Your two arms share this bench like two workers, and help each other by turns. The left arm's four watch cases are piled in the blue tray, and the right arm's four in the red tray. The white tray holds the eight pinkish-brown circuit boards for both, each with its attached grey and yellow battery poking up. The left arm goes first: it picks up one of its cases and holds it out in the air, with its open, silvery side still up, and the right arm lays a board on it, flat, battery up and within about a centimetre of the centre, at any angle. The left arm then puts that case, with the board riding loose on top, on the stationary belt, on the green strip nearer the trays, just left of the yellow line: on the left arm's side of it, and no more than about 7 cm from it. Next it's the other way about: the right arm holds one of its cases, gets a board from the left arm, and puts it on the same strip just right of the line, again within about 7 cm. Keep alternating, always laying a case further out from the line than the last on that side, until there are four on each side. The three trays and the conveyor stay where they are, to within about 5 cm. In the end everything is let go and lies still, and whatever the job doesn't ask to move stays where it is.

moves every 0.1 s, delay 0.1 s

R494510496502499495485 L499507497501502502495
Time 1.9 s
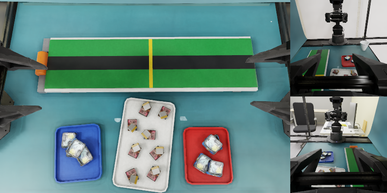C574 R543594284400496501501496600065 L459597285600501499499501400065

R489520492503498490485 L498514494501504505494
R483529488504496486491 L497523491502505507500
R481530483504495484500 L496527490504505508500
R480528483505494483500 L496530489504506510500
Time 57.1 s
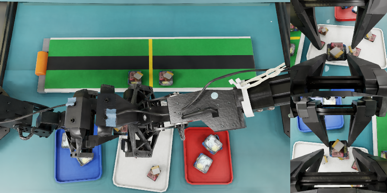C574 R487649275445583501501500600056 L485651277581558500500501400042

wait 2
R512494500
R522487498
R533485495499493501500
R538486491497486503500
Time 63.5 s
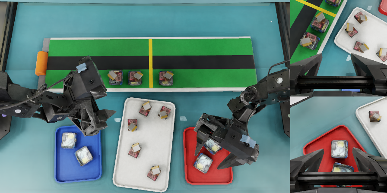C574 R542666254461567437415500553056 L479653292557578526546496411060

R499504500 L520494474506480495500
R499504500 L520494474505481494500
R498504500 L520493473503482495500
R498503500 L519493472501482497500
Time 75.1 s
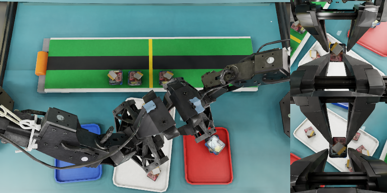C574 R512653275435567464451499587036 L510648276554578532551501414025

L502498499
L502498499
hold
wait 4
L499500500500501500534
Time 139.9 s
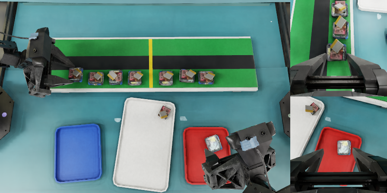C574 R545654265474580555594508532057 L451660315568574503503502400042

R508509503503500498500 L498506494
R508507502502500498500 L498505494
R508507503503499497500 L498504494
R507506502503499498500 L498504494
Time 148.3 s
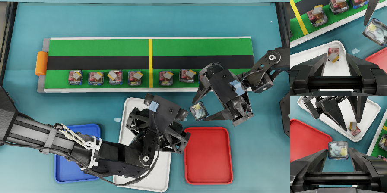C574 R536655285441574467453502588042 L516663287534570563590496456039

R490494511 L493515502501499504500
R489494512500500501490 L494515502500499503500
R489493512 L495514501
R490494511 L495512501
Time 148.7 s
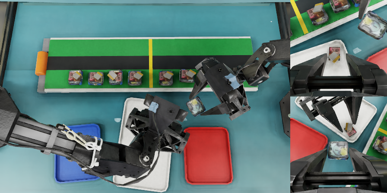C574 R534654288442574466450501587042 L515664287532571563590497456039

R491494510 L496509502
R491494510500501500490 L498505501
R491493510 L499503501
R493495507 L499502500
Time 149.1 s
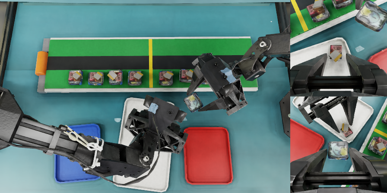C574 R533654291443575465449502586042 L514667287531571563590499457039

R494495505 L499502501
R495496504
R495496504
R494495504
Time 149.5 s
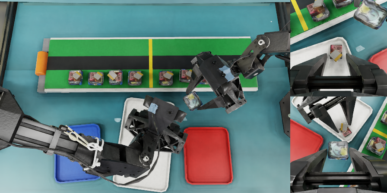C574 R532653291444575465449502586042 L514667287531571563590499457039

R497497502
R498498503
R498498502
R499499501
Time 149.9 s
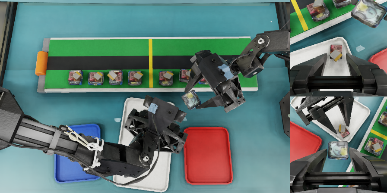C574 R531653292443574465450502587042 L514668287531571563590499457039

hold
hold
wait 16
L500500500500500500461
L500500500500500500461
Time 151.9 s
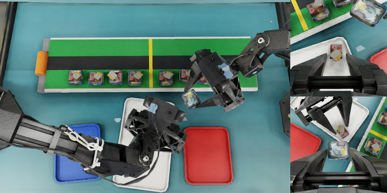C574 R531652292442574466451502587042 L514668287531571563590499457032

L500500500500500500476
L500500500500500500476
L501499500500501500476
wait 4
L499487501
L500474501501502500490
L501462500500509500490
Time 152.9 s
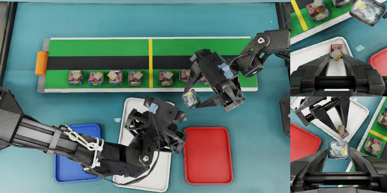C574 R531652292442574466451502587042 L514667287531571563590500456025

L503455498500516499490
L504454497499520498490
L504454498499521498490
L507455499499521498490
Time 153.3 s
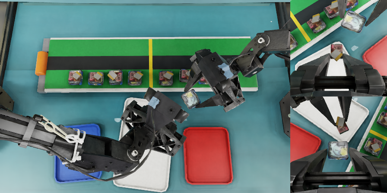C574 R531652292442574466451502587042 L514657287540572557581502442025

L509456499499521498490
L517466505499521498490
L525475511499520497490
L519484510498512497490
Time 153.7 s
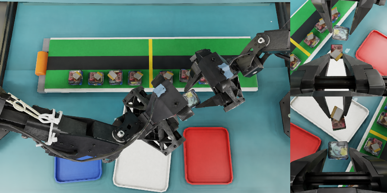C574 R531652292442574466451502587042 L518644287555572543560503420025

L520489510498506497490
L522491507498504497490
L523495507499504497490
L519500507499503498490
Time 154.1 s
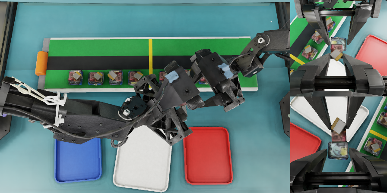C574 R531652292442574466451502587042 L524642291559572537552502415025

L516499507
L512500503
L509503501
L507504500
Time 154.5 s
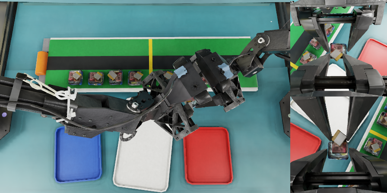C574 R531652292442574466451502587042 L527643293560571536551501414025

L507503501
L506505502
L505504501
L504501501
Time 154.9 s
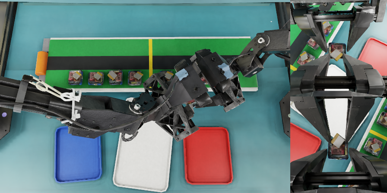C574 R531652292442574466451502587042 L528646293560571536550502413025

L504499501
L503498502
L503497500
L503499501
L503497500
L503499501
L503498500
hold
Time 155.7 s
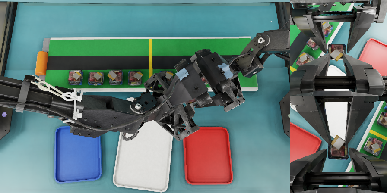C574 R531652292442574466451502587042 L528646293561571536550501413025

hold
hold
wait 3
L500499500500501500534
L500499501500500500534
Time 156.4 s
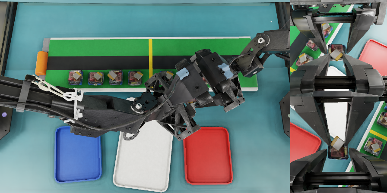C574 R531652292442574466451502587042 L529646293561571536550500413027

L500499500500500500528
L499501501500500501508
hold
hold
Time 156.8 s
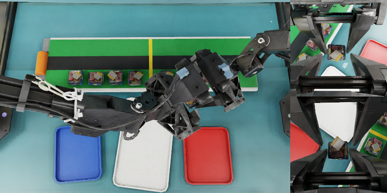C574 R531652292442574466451502587042 L529646293561571535550500414057

hold
L492494496
L483487490
L471484486500504499500
